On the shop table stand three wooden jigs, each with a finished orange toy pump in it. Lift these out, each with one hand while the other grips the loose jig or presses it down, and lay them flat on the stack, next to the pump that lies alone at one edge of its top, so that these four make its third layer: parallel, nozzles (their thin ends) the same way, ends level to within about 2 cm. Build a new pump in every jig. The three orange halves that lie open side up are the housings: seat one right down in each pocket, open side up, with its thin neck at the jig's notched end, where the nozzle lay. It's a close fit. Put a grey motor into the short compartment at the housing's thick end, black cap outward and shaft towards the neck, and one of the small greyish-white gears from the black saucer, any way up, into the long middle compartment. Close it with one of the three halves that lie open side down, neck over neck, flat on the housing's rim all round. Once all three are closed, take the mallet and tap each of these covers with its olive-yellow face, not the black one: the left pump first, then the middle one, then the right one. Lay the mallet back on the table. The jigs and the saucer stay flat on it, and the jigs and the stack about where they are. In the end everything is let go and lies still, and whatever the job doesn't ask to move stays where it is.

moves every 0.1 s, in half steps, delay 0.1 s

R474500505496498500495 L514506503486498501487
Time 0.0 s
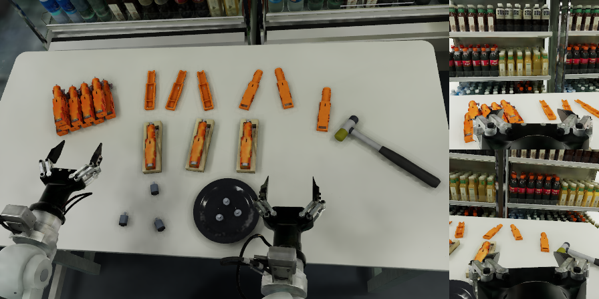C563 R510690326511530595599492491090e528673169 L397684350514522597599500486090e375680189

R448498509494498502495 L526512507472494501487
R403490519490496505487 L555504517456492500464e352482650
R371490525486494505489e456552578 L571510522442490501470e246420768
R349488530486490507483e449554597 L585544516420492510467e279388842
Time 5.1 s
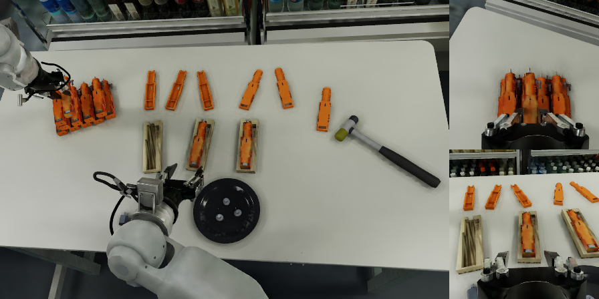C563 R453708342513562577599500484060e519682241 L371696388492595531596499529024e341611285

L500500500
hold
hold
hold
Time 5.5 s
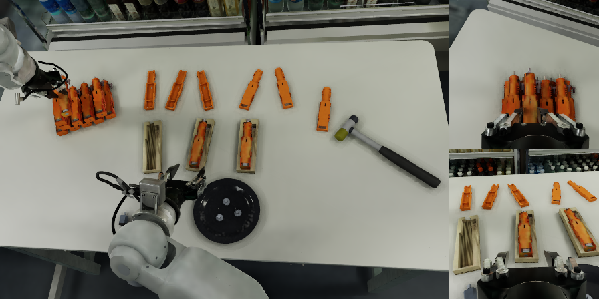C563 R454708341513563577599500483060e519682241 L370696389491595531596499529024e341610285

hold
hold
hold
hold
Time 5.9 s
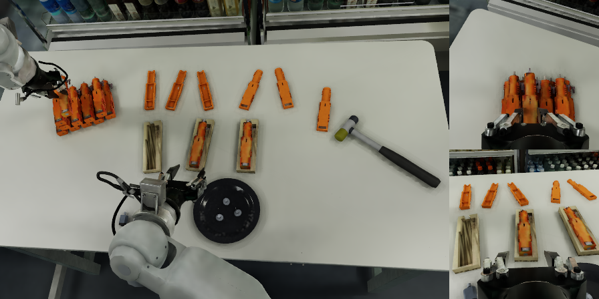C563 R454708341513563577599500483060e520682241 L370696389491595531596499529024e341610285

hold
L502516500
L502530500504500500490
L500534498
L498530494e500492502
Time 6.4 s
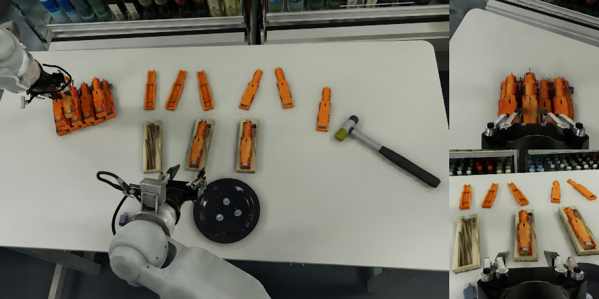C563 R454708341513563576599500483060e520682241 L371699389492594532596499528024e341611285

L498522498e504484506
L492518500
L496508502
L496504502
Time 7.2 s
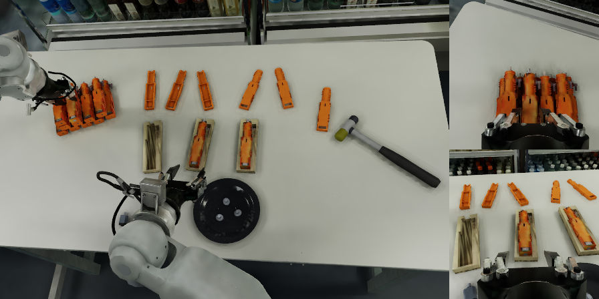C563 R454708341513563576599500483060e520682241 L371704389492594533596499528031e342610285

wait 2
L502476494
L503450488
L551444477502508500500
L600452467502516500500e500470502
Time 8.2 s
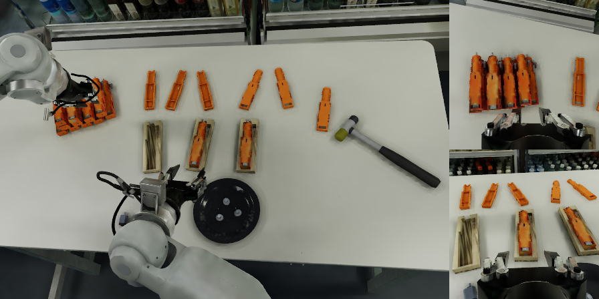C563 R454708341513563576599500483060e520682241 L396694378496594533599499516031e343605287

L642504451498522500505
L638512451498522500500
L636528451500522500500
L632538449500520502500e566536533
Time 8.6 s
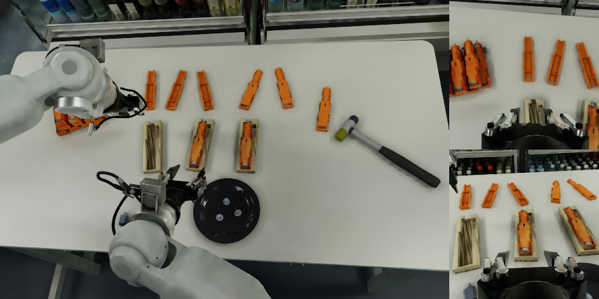C563 R454708341513563576599500483060e520682241 L425695368501594533600499500036e353606293

L627544447498520502500e572538530
L626542451498520500500
L594532465498514500500
L565526475498508500500
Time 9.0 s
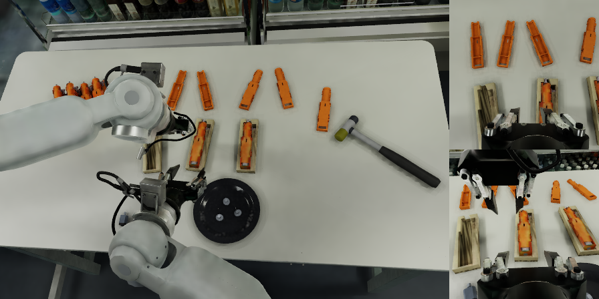C563 R454708341513563576599500483060e520682241 L450703359504595532599500486036e366612299

L530512490
L510504497
hold
hold
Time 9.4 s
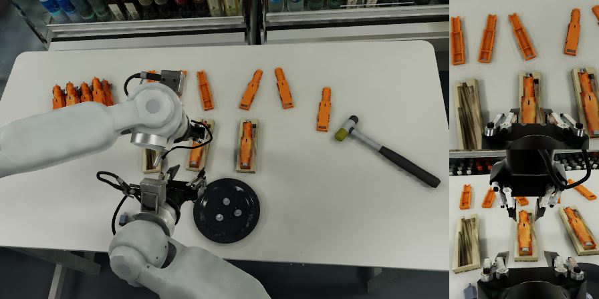C563 R454708341513563576599500483060e520682241 L456705356505595531599500484036e372614300

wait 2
R502512508 L498516500
R503526518 L496534500500502498500
R505532514 L496540496
R504530506 L496534496
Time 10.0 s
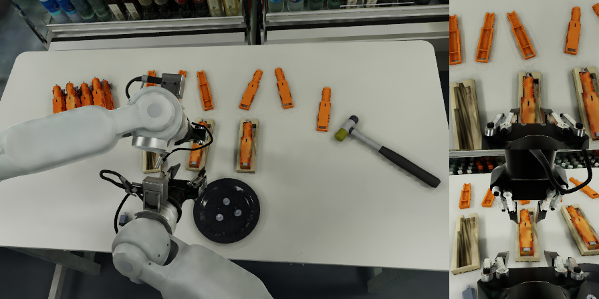C563 R454711343513563577599501483060e520681242 L456709357506595531599499483036e371616300

R502520502 L498518500
R502510500 L500506500
R502504498500500498469 L502500500500500500474
R500504498500500498469 L502500498500500500474
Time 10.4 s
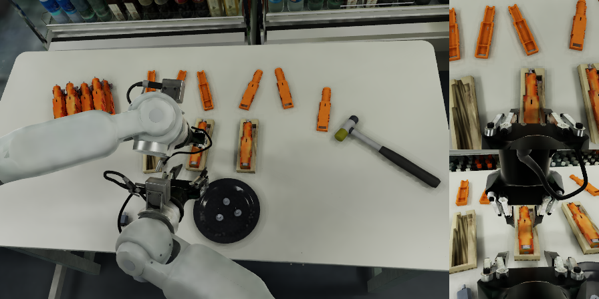C563 R454713344513563577599500483056e521681242 L455712357506595531599499483032e371617300

R500504498500500498479 L502500500502500500482
R502504500500500498485 L502500500500500500488
R502504498500500500485 L500502498500500500488
R502504498500500500485 L500500498500500500488
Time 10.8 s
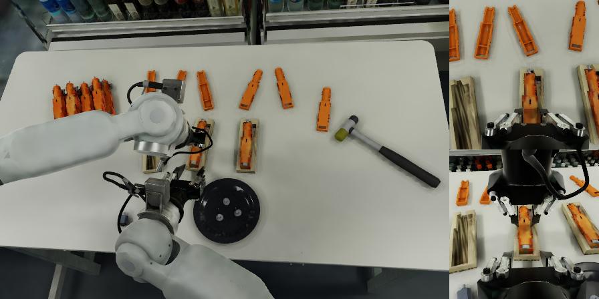C563 R454713344513562577599500483045e521681242 L456712357506595531599499484024e372617300

hold
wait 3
L500486500
L500472500
L485454511502498500490
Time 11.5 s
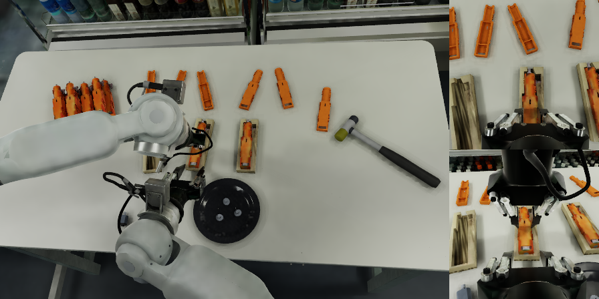C563 R454713344513562577599500483045e521681241 L456712356505595531599500483024e371617300

L469442522502494500490
R500502500500500500517 L426442542502486500490
R500502500500500500517 L393444556502482500490
R502478500500500500514 L369448565502478500490
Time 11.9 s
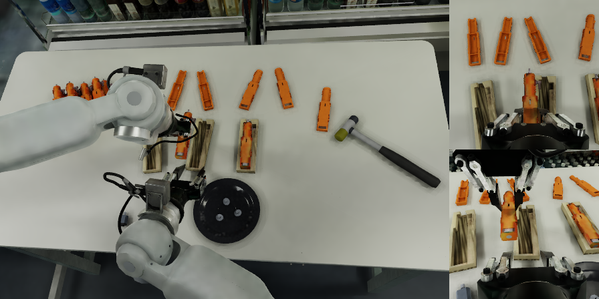C563 R454714343514562577599499483052e521681241 L445702360503595531599500489024e365612298

R502448502 L371448567502478500490
R548440498502496502500e541494482 L367460567502476500490
R594444491502492502500e590482461 L365470569502476500490
R619472486502492502500 L363486567502476498490
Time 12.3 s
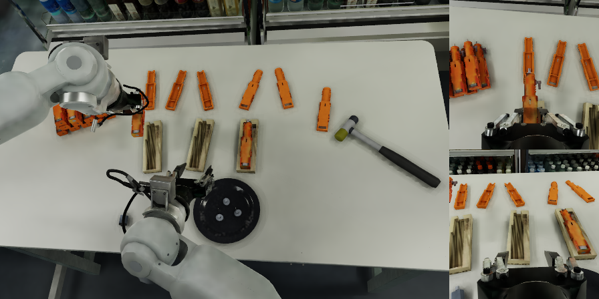C563 R461708342512563576599499485061e527680239 L418694372498595531600500505024e352607293

R615490484504492502500 L363494567502476498490
R591502485502494500500 L363506565502476500490
R562504491 L367512565502476500490
R526498497 L394512548500482500490
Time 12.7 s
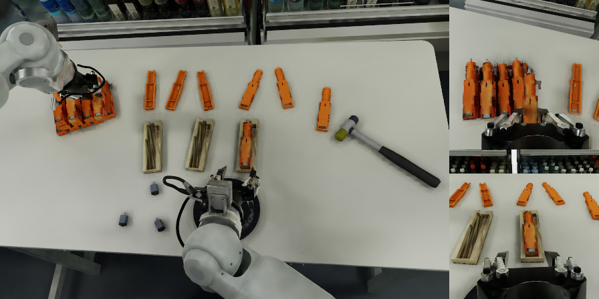C563 R483708339508563577600499490061e548673229 L392694385494595531598499520024e347606289

R508496500 L420508534500486500490
R494492502e509490510 L461504518500492500490
R496492502e509492510 L486500507
R496488506
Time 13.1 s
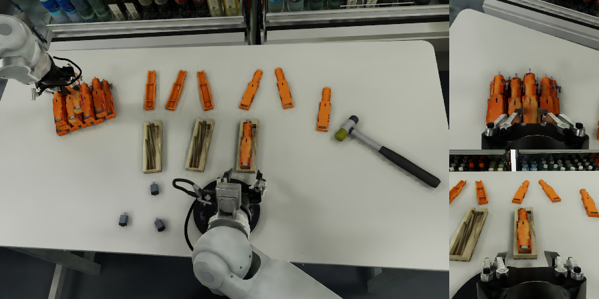C563 R485709338508563577600499490061e552670228 L378696391491595531596499529024e346607289

R496490506
R496494504
R498494502
hold
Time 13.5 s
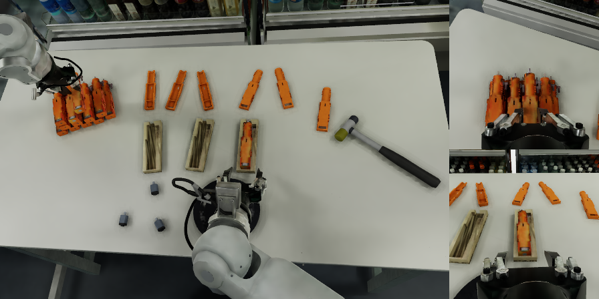C563 R485708339508563577600499490061e552670229 L379696391491595531596499528024e346607289

hold
hold
hold
L502516504
L502530508502496500490
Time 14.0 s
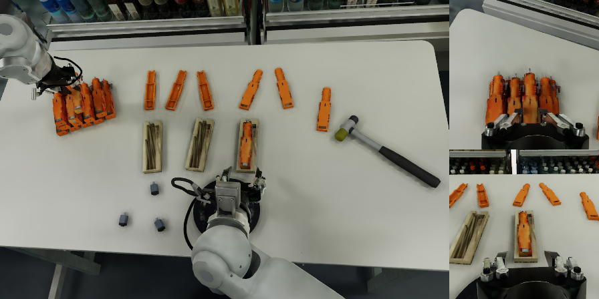C563 R485707339508563578600499490061e552670229 L378696391491595531596500528024e347607289

L502534504
L500530500
L498524502
L500524500e506492506
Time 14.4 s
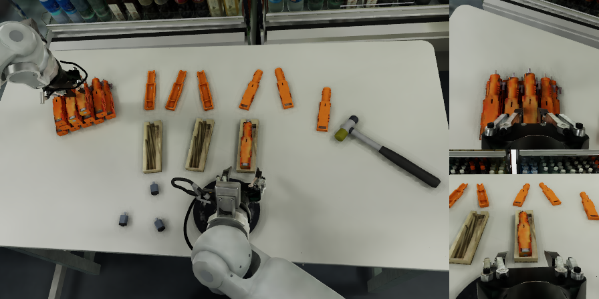C563 R485707339508563578600499490061e552670229 L379702393491595531595499530024e348609290

L500516498e504488504
L496504500
L498500500500500500514
L500498500500500500506
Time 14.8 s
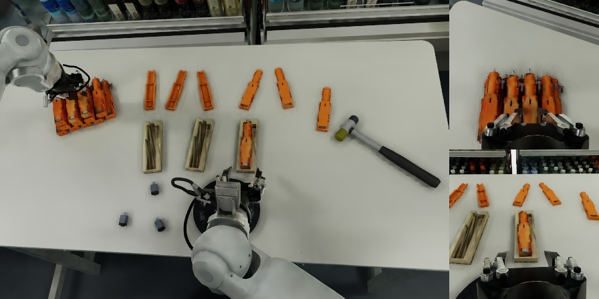C563 R485707339508563578600499490061e552670229 L379704392491595531595499530025e349608291

hold
hold
hold
hold
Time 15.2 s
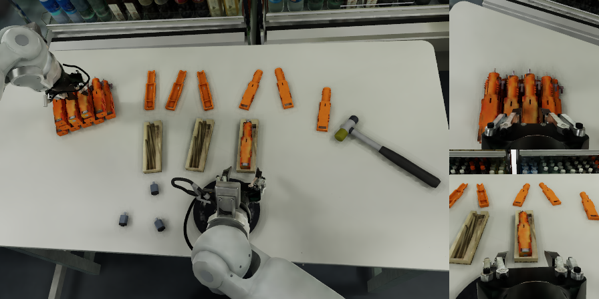C563 R485707339508563578600499490061e552670229 L379704392491595531595499530030e349608291

L502478494
L503456490
L545450480502506498500
L587456469502510496500
L622472460500514496500
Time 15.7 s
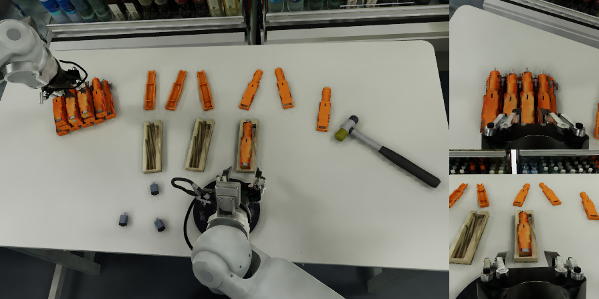C563 R485707339508563578600499490061e552670229 L383697389492595531596499529029e347605290

L632480459500514498500
L638486455500516496505
L636488455500516496505e533524516
L632494455500514498505e539532520
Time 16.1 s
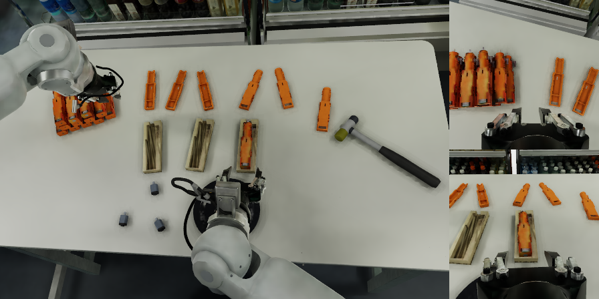C563 R485707339508563578600499490061e552670229 L409693380496595532598497520031e352605293

L640502453500514496500
L636510451500516496500
L632514451500516496500
L628522451500514496500
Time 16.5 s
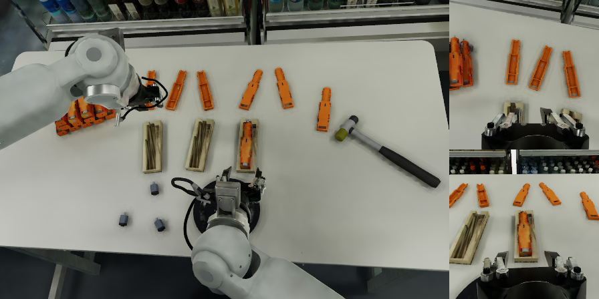C563 R485707339508563578600499490061e552670229 L436693372502595532599495510035e362609297

L628526453500514498500e569538518
L626532453500514498500e577544516
L628536453498512496500
L620536456498512496500
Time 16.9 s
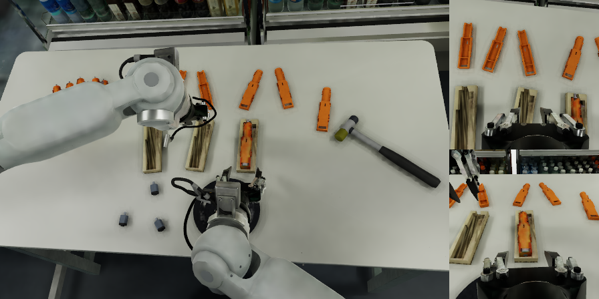C563 R485707339508563578600499490061e552670229 L463698362506594532600493500035e377615301

L616536460500512496500
L584530468500508498500
L561522477500506500500
L528512493
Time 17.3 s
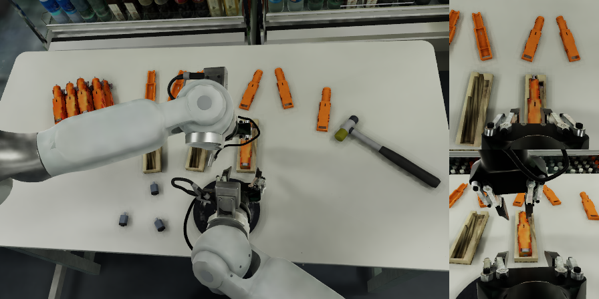C563 R485707339508563578600499490061e552670229 L484704355511594531599491492035e391620303

L508506498
L498504500
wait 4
R500516508 L498518502
R501532518500498500500 L498534502
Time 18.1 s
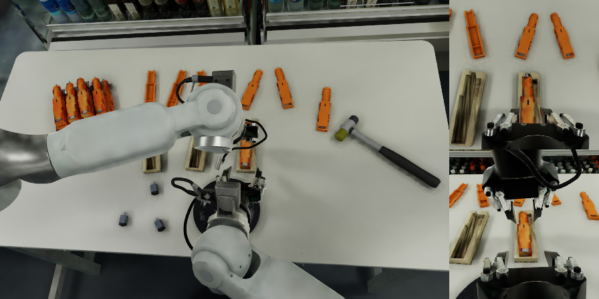C563 R485708339508563578600500491061e552670229 L486706354511594532599491491035e394621302

R505538514 L496540498
R504534506 L500534496
R502520500 L502518498
R502510498 L502506498
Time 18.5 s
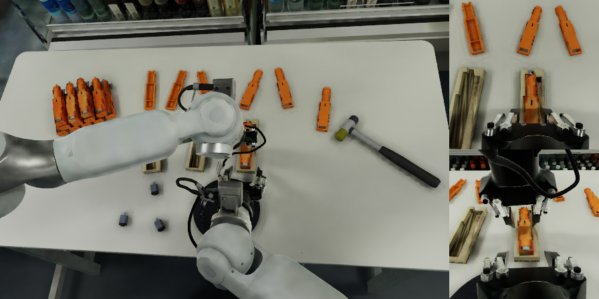C563 R485713341507562578600499491061e552670229 L485712354511594531599491492035e394623302

R500504498498500500468 L504500498498500500475
R500504498498500500468 L504498498498500500475
R500502500500500500478 L502498498500500500480
R498502500500500500485 L504500498500500500480
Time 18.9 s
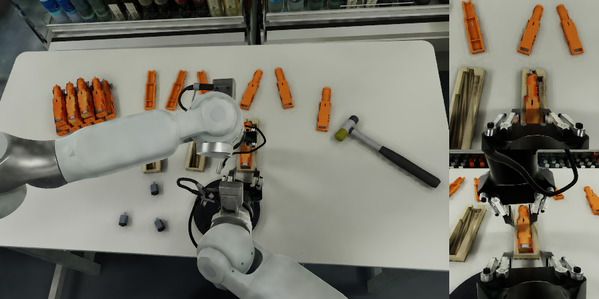C563 R485714341507563578600499491045e552670229 L485713355511594531599491492031e394624302

R498502500500500500485 L504500498500500500481
R498502500500500500485
hold
hold
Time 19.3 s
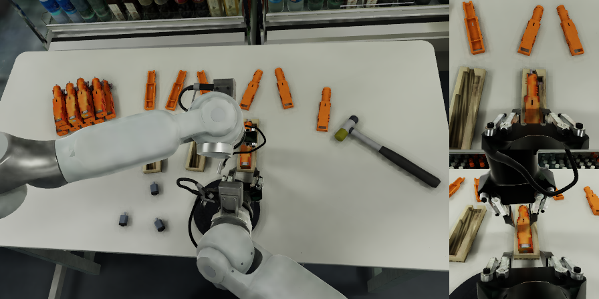C563 R485714341508562578600499491045e552670229 L485713355510594531599492493031e395624302

hold
hold
L502498498500500502490
L502498498500498506490
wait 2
L494498504500500502487
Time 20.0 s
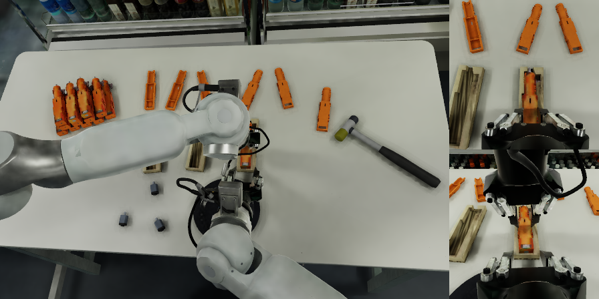C563 R485714341508562578600499491045e552670229 L486712354508595531600494493024e397623302

L494498504500500502487
L496500504500500502487
L496500504
L496500504
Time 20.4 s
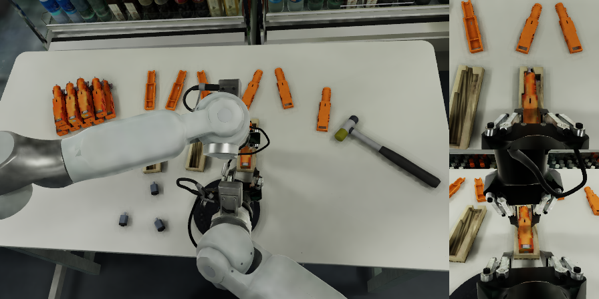C563 R485714341508562578600499491045e551670229 L486712354508595531600494493024e397623302

L496500502
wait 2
L498486502
L498474502
L488458507500498500490
L479448511
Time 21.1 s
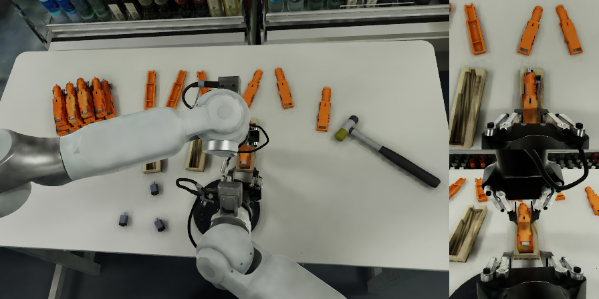C563 R485714341507562578600499491045e551670229 L485710354507595531600495493024e396622302

R502500498500500500517 L438450531502492498490
R502500498500500500517 L404456543502488500490
R500476504500500500513e507490514 L378462550500486502490
R501448510e507488524 L382460550500488500490
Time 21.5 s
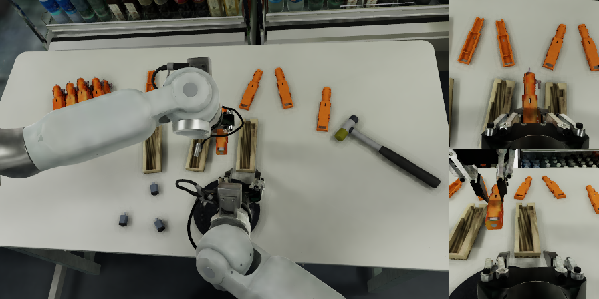C563 R485715340507563577600499491058e551670230 L469701360504595531600496499024e385617302

R475434561498492500492 L379462552500486500490
R455442602492484500491 L377466552500486500490
R451444633492484500483 L377474552502486500490
R453454637490484499488e461454632 L377480554502486502490
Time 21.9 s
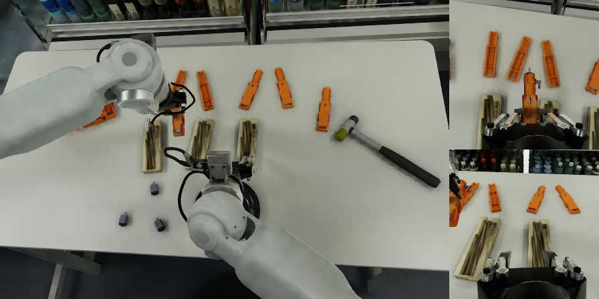C563 R478706352501568573600499500051e547668243 L444695371500595531600497509024e369613300

R449476637490484499491e463438632 L375488553500486502490
R455488643492482496500 L373494555500484500490
R455512631488482497500 L369502557500484500490
R460522626488486497500e450404613 L371508557500484502490
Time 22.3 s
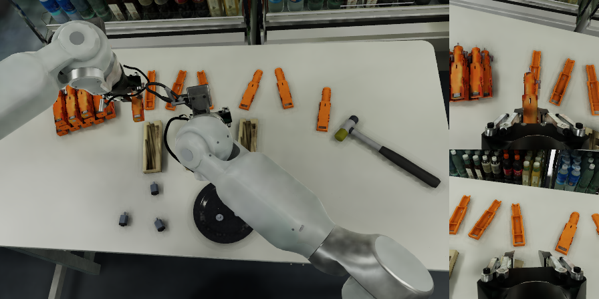C563 R465704378490575566599500515041e538657267 L418693381496595530598499518024e359610296

R477518599492490496500 L375510553500484502490
R492510575496494496500 L378512550500484500490
R498506538 L404510539500488500490
R503496516 L427510526500490502490
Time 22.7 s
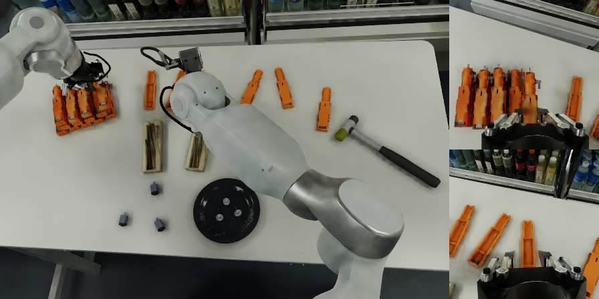C563 R459708395486579560598501522040e529644283 L393695392492595530596499528024e354610294

R500494504e507472512 L469506512
R498494504e509474512 L492504502
R506490508 L504502500
R502492506 L504502500
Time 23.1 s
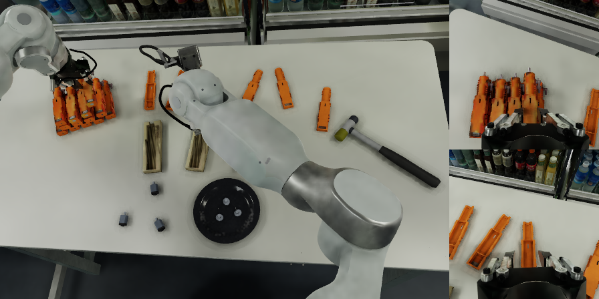C563 R459708396486579560597500522040e529641285 L386696394490595530595500531024e354610293

L504502500
hold
hold
hold
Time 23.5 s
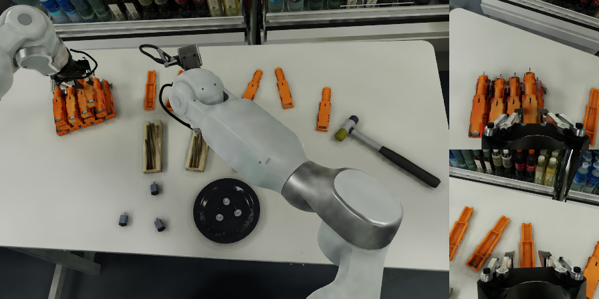C563 R459708396486579560597500522040e529641285 L386696394490595530595500531024e354610293

hold
hold
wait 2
R501518512 L502516500502502498490
R499536524 L502530500504506494490
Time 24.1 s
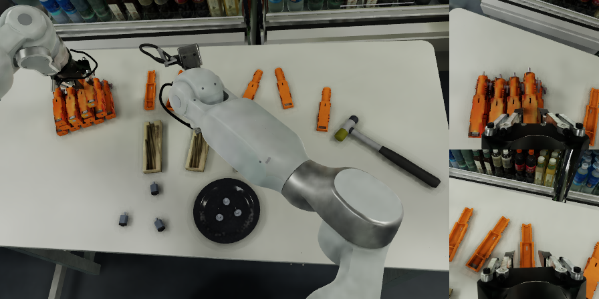C563 R459708397486579560597500522040e529640285 L387696395491595530595500530024e353610293

R501542518 L498532496502504496490
R502536508e491480514 L494526496
R502520500e501470514 L500522498e500490502
R506504502 L498522500e502486502
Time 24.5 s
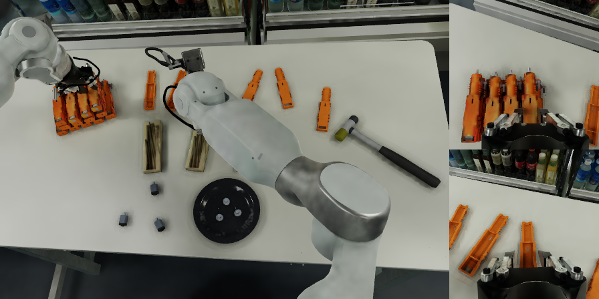C563 R458715400486579560598501522040e526639287 L388702394494595532596497528024e352612292

R502498504502502498471 L490508501
R500500500500502500471 L494500502
R498502498500500500481e500492504
R498504498500500500487 L496498500
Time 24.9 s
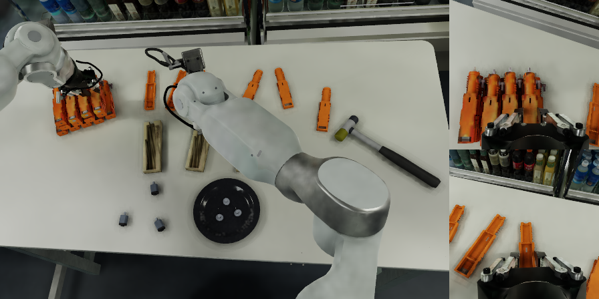C563 R459715400487578561598500521025e526637288 L387704394494595531596497528024e353611293

R500504498500498498487
R500502498500500500487
L498500500502500500514
L498500500502500500506
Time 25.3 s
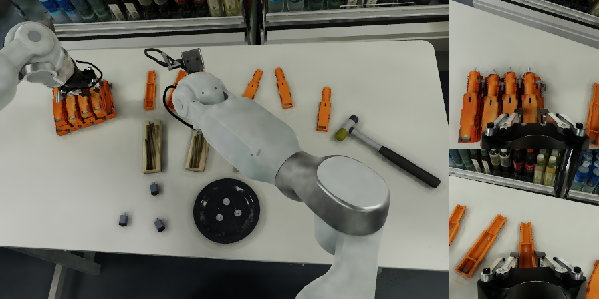C563 R459715400487578561598500522025e526636288 L387704394494595532596497528025e353611293

hold
hold
hold
hold
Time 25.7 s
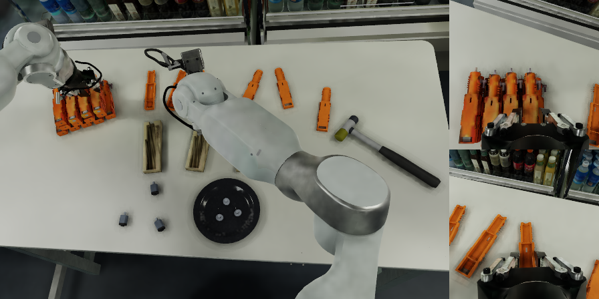C563 R459715400487578561598500521025e526636288 L387704394494594532596497528030e352611292

L502484496
L502468492
L502456494
Re501474510 L504452496
Re501474510 L504470500
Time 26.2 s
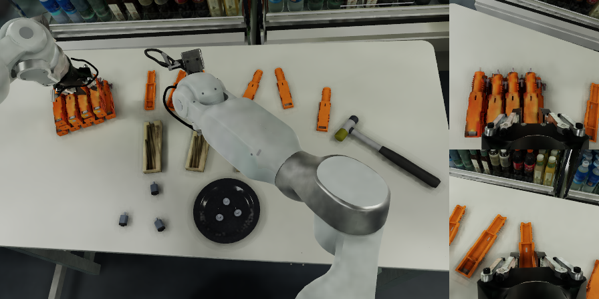C563 R459715400487578561598500521025e526636288 L387699393493595532596497528030e350609292

L502488502
hold
hold
hold
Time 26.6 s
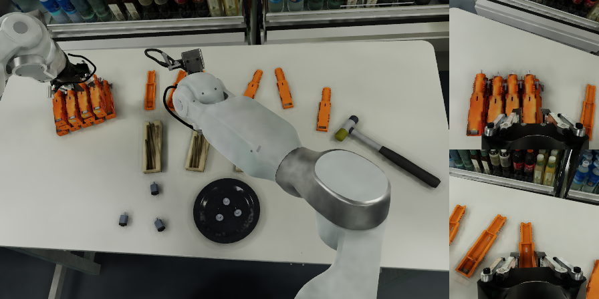C563 R459715400487578561598500521025e527633289 L387696393494594532596497528030e350607291

hold
hold
hold
hold
